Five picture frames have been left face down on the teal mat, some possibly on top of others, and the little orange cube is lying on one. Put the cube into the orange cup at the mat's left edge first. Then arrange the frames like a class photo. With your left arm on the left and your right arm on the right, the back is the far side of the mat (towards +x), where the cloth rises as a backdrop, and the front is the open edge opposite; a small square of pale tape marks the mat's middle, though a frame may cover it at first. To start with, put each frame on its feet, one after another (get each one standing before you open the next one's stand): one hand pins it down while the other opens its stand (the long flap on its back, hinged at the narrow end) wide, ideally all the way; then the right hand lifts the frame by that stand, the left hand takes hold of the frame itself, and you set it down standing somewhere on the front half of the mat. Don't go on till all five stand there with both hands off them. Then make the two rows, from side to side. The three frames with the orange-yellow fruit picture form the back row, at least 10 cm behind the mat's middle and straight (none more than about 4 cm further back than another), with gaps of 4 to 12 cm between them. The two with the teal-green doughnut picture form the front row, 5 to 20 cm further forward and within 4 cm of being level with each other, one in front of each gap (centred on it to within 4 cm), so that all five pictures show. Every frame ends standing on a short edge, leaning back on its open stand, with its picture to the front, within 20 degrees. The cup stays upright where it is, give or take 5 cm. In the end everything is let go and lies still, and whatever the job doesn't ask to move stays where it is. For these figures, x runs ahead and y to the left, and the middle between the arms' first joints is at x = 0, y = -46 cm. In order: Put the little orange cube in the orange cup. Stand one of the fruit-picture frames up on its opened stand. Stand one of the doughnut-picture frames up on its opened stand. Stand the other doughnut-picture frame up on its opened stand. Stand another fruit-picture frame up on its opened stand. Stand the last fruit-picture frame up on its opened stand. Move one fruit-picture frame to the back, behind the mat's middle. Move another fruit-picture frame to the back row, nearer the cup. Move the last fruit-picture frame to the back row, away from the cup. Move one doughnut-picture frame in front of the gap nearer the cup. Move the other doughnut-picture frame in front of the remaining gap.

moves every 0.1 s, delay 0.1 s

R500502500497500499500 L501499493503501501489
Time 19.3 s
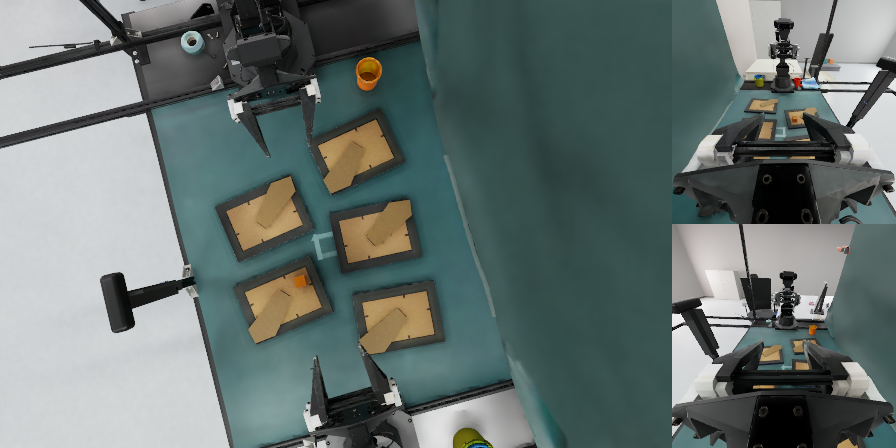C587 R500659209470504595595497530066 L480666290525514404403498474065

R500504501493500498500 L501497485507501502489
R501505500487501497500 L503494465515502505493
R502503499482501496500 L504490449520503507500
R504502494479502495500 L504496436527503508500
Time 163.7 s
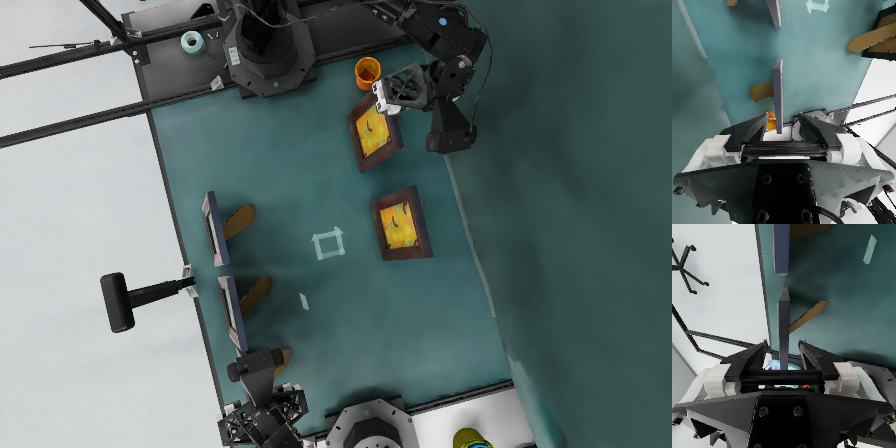C587 R461695175465593492590536523052 L527682314466594493409466477051

L503494499
L502496500
L501498500
L501498500
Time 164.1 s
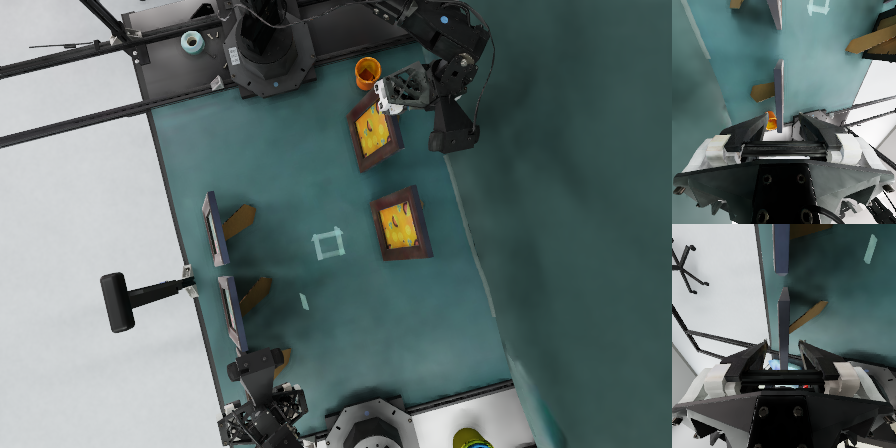C587 R461695174465593491590536523052 L527681313467594493409466477051

hold
hold
hold
hold
R500500500500500499460
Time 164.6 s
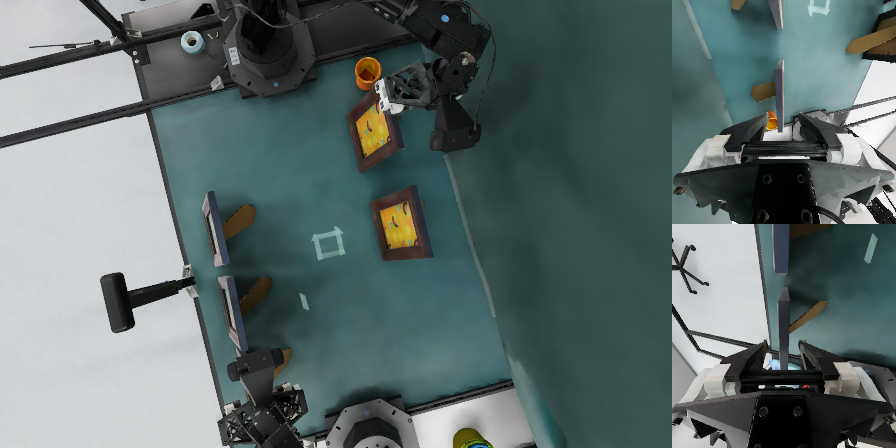C587 R461695174465593491590536523052 L528681314467594493409467476051

R500500500500500499460
R500499500501500500461
R499499500501500500480
R499499500501500500488
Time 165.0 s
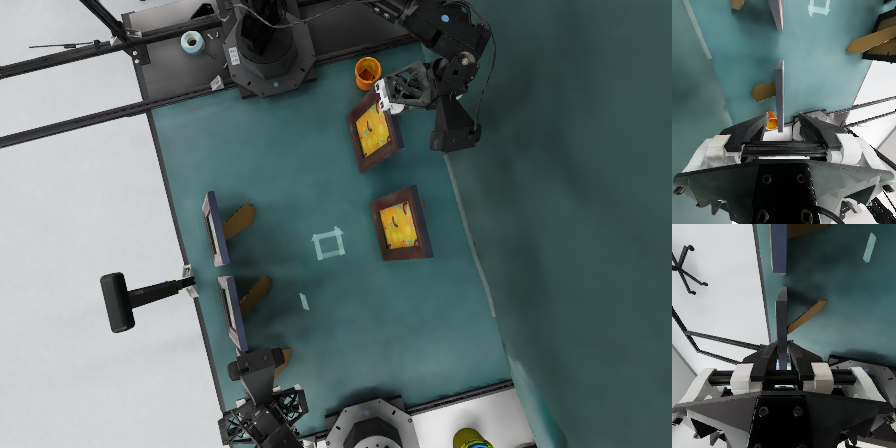C587 R461695174465593491591536522013 L528681314467594493409467476051

R499499500501499500488
R500499501500500500488
R500491500 L494500493
R499483500 L489499487
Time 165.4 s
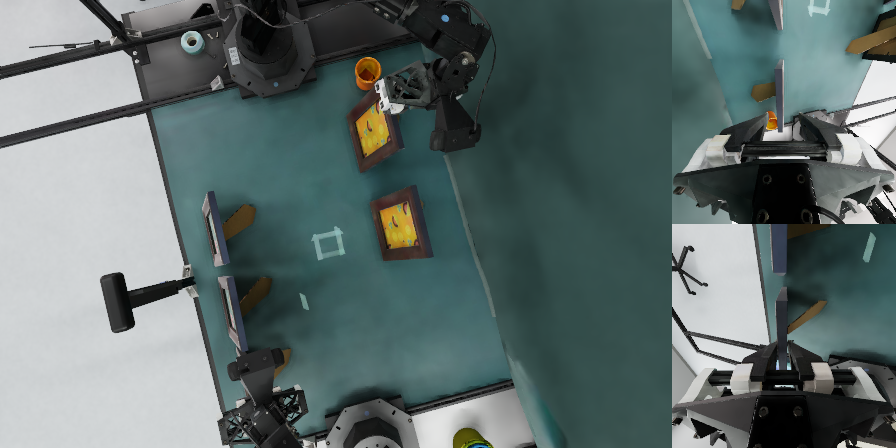C587 R461695174466593491591536522013 L528681313467594493409467476051

R513476507 L475500474
R526471515 L462501464500502499500
R548477525 L452502460500503498500
R563485530502501502490 L448503461501503498500
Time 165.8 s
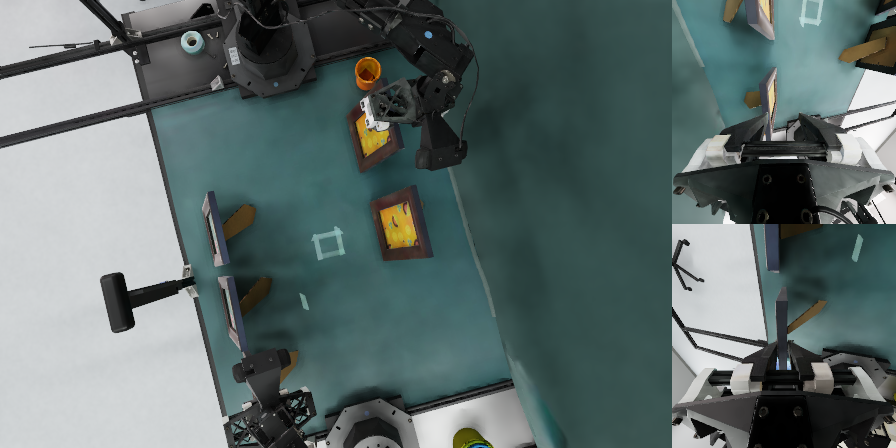C587 R467690176467594490591534524013 L520680304469595492409468475051

R571490531 L446503465
R574494529 L445504467
R573496527 L445503470499501500500
R573496529500502500490 L445503470
